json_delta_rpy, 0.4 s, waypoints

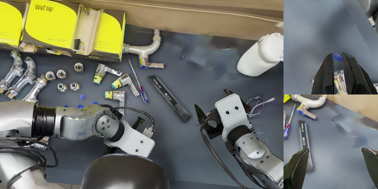R 254 -151 102, 69 43 -58, 53 -85 -1, 70. L 131 -1 57, -28 -55 -79, -90 43 2, 11. Camera 121 -4 943, 15 2 -99, 11 -99 0

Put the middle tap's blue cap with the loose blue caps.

{"right": {"position": {"x": 0.0, "y": 0.1, "z": 0.1}}, "left": {"position": {"x": 55.4, "y": 128.8, "z": -0.9}, "rotation": {"roll": -0.9, "pitch": -0.3, "yaw": -2.0}, "grip": 0.00}}
